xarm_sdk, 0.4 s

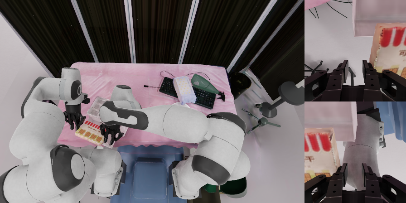R 116 213 277, -56 28 -78, -37 -93 -7, 25. L 182 410 285, -62 9 -78, -25 -97 8, 25. Camera -112 -8 1159, 48 -1 -88, 3 -100 2
right.set_servo_cartesian([115.9, 212.9, 276.8, -174.7, 38.3, -18.3])
right.set_gripper_position(246)
left.set_servo_cartesian([181.8, 410.1, 284.5, 174.1, 38.1, -17.9])
left.set_gripper_position(247)

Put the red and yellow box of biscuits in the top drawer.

right.set_servo_cartesian([120.8, 224.8, 267.5, -173.1, 38.0, -18.2])
right.set_gripper_position(252)
left.set_servo_cartesian([178.8, 402.8, 269.4, 172.8, 38.1, -18.3])
left.set_gripper_position(249)
